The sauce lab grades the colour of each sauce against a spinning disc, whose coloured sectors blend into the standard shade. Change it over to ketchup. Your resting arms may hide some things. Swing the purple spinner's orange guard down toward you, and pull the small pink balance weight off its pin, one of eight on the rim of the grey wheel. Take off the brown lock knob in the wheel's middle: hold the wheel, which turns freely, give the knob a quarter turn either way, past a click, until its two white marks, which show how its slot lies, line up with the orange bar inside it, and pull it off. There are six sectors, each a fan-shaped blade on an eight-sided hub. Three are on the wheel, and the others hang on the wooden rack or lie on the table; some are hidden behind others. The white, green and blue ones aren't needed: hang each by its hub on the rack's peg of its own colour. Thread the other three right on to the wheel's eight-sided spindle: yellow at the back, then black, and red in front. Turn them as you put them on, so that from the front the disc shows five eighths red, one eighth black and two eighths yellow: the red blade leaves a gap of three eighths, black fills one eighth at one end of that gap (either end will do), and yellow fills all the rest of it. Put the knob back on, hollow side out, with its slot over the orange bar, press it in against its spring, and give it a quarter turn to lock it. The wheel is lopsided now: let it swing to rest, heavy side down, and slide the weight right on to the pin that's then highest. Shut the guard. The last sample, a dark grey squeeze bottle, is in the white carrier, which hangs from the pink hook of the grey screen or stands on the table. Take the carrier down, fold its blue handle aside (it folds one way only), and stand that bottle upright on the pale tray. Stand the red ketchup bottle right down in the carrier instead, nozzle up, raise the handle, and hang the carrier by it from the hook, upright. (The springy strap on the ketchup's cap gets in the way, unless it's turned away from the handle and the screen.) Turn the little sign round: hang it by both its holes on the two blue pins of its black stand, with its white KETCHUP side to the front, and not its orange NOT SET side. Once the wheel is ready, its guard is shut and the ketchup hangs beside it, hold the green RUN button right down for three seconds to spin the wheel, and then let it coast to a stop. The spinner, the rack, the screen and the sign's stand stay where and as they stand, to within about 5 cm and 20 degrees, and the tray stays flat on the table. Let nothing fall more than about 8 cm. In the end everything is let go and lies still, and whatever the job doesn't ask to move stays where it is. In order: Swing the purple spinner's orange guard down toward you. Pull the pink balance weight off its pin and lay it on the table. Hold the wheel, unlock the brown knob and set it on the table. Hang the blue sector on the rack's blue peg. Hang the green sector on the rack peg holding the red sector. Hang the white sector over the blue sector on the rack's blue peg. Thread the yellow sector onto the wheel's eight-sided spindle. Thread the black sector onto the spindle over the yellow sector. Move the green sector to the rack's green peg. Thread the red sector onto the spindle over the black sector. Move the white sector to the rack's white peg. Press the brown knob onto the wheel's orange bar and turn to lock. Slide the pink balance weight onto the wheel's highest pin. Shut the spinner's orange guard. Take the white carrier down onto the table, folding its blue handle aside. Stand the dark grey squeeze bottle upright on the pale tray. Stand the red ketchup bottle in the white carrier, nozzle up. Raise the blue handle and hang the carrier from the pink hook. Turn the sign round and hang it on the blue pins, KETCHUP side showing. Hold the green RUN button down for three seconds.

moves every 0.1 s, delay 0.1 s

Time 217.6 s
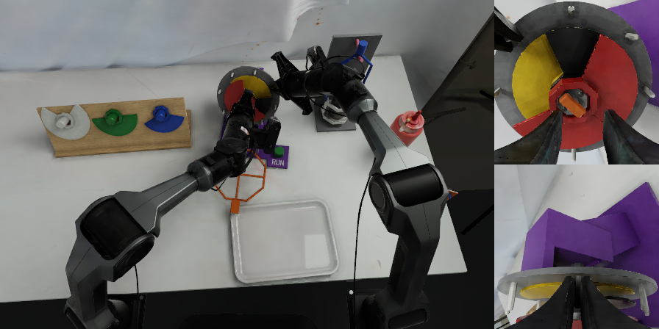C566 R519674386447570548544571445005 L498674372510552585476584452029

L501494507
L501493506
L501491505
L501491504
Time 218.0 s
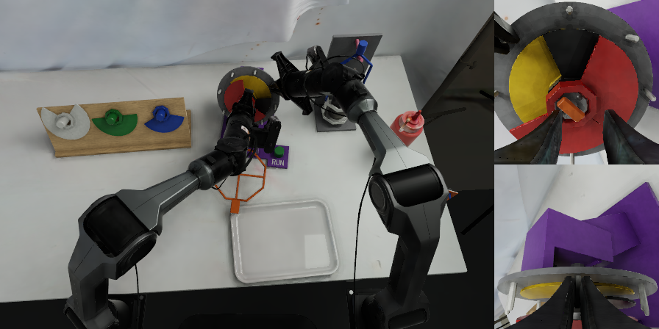C566 R519674386447570548544571445005 L498675372510552585476584452029

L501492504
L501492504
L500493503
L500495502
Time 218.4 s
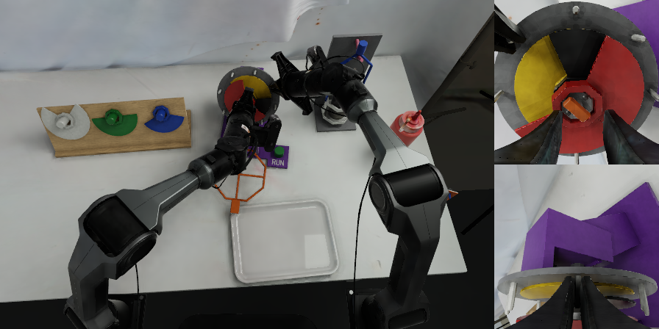C566 R519674386447570548544571445005 L498673373511550586476585453029

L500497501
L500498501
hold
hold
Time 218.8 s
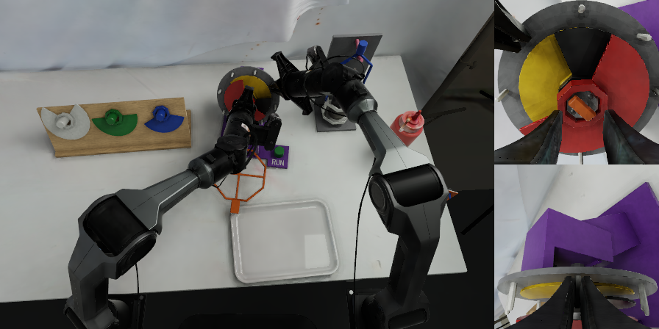C566 R519674386447570548544571445005 L498673373511550586476585453029

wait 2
L500501502
L500502505500501499500
L501505508
L501508509
L501508508
L501508507
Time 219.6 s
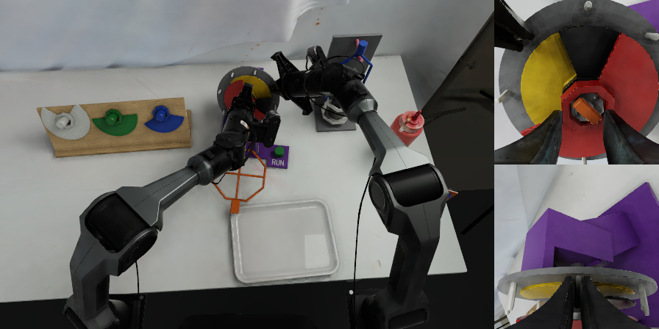C566 R519674386447570548544571445005 L498674376512549586477586454029

L501507507
L501507505
L501507506
L501507506
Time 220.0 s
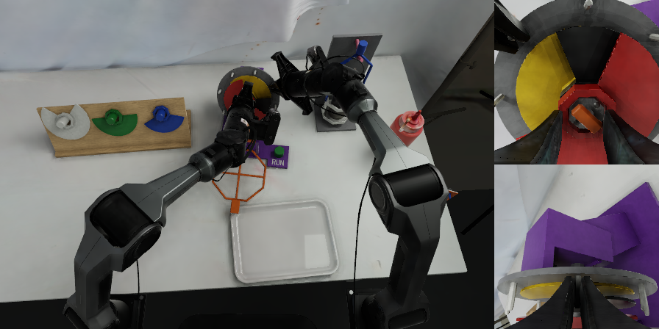C566 R519674386447570548544571445005 L498675378512549586478586454029

L501506505
L500505502
L500505502
L500505502
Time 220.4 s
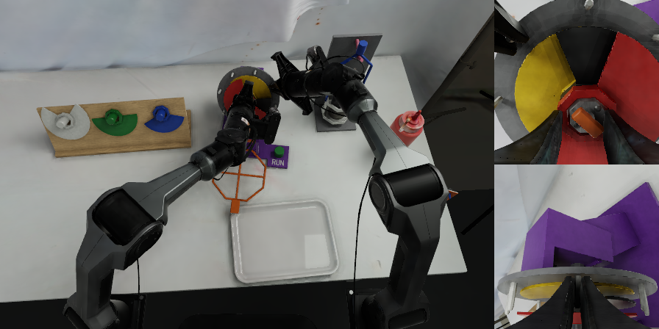C566 R519674386447570548544571445005 L498675379512549586477586454029

L500505502
L500505502
L500505502
L500505502
L500505502
L500505502
L500505502
L500505502
L500505502
L500505502
L500505502
L500502498
L501499493
L500495487
L498492481
L484496481496496503525
L470501483493491505525
L469505488493491505515
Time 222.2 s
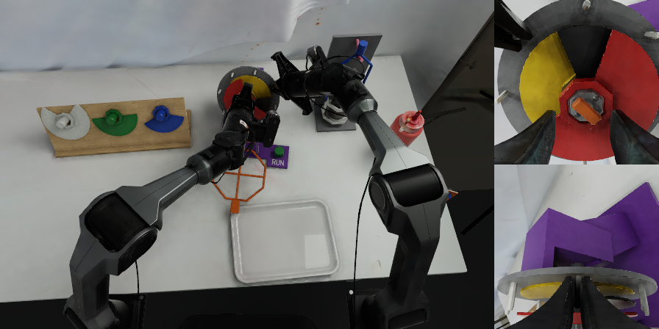C566 R519674386447570548544571445005 L496673375510551585476584452052

L465513492490490505500
L461519497488489506500
L462520498488489506500
L461523496485489506500
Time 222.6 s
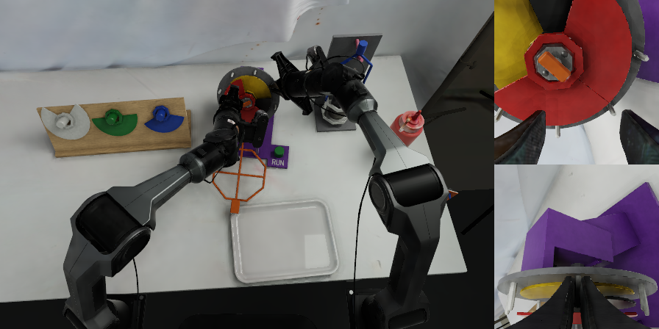C566 R519674386447570548544571445005 L484678374498560580478578441053

L462526494483490506500
L470524493485492505500
L470527488482493504500
L470529485480493503500
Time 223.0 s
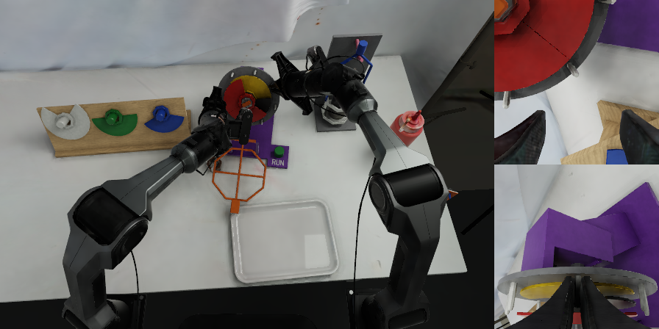C566 R519674386447570548544571445005 L474685374487571569481566428053

L478522487484495502500
L480523483482496501500
L481525480480497500500
L482527476476498497500
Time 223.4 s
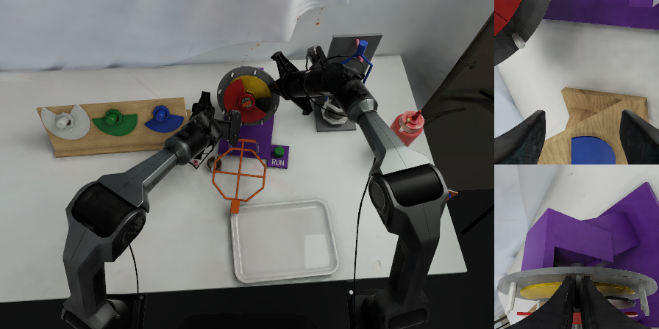C566 R519674386447570548544571445005 L466692371484582554484552416053

L484528474474499495500
L491525472474500492500
L496522472475502490500
L502517472477504488500
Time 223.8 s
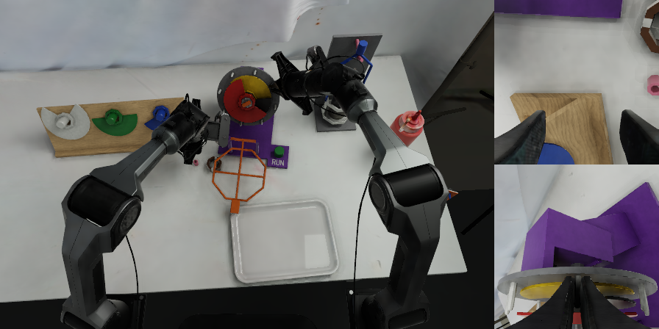C566 R519674386447570548544571445005 L461701365490595531489530405054

L506514473478506486500
L511509475480507484500
L514505477481507482500
L516502479483508481500
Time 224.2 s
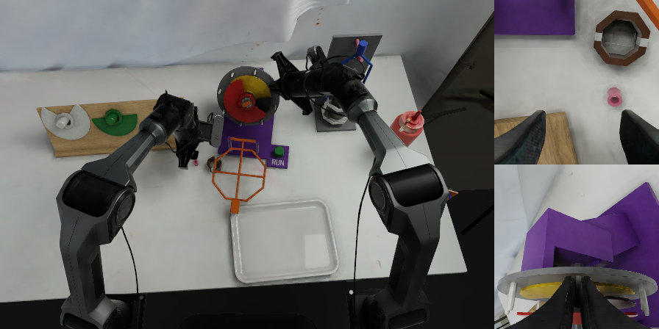C566 R519674386447570548544571445005 L463705359510599510487511402054

L517499482486508481500
L514499485489506485500
L513501488492505489500
L512503489494504491500
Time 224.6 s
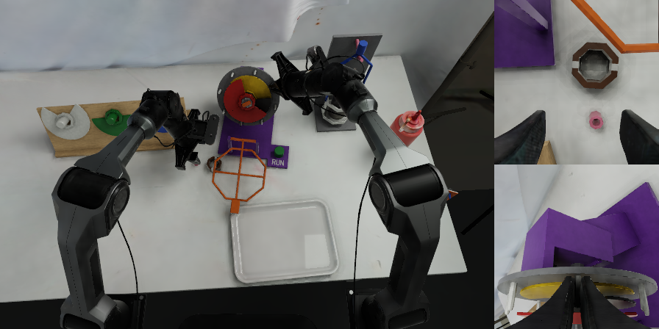C566 R519674386447570548544571445005 L467705357524597501483505402054

L512505490495504492500
L512506490495504492500
L511507490495503492500
L509506490495503493500
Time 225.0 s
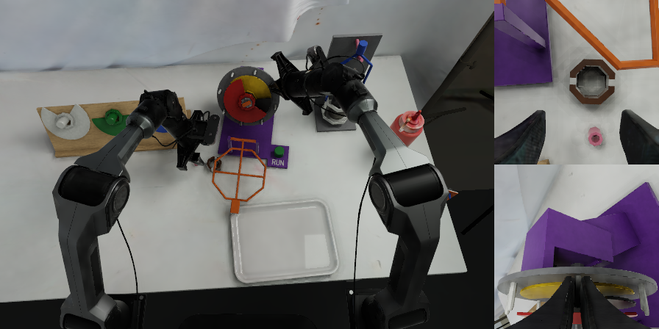C566 R519674386447570548544571445005 L470706356531595498481505402054

L506505491496502496500
L504504491496501497500
L503504491496501498500
L503504491496501499500
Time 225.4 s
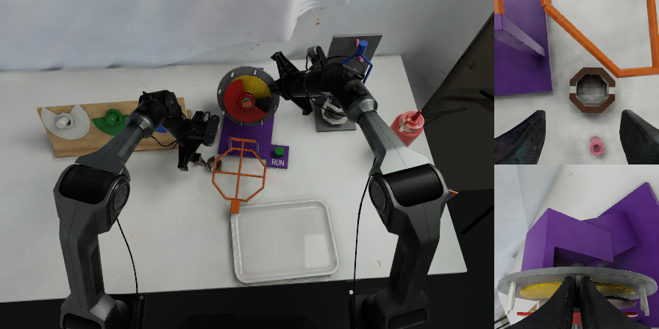C566 R519674386447570548544571445005 L471707356534594498480505402054

L503504491496501499500
L502503492497501499500
L502502494
L502500497
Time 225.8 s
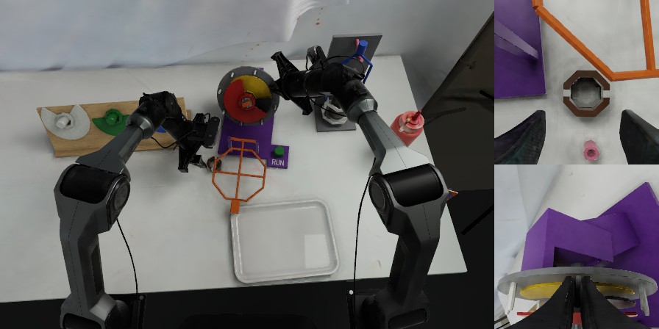C566 R519674386447570548544571445005 L471708354535594495479502402054

hold
hold
hold
hold
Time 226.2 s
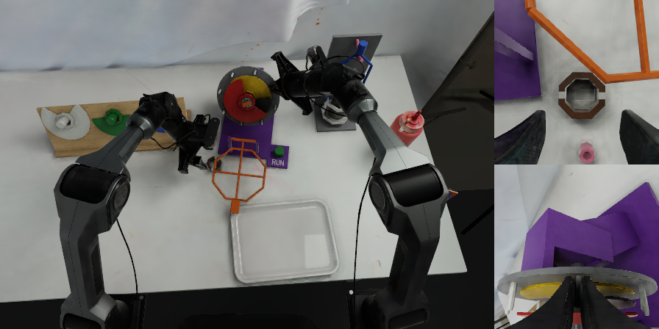C566 R519674386447570548544571445005 L471708354535594494479502402054

L504507499
L508514498500501500500
L510521498
L512525498501502500500
L510520499
L507515500
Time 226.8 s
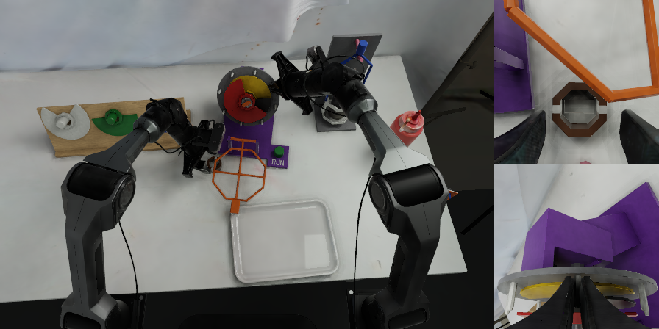C566 R519674386447570548544571445005 L474715352535593493478501403054

L505509501
L503506501
L503504501
L502502501
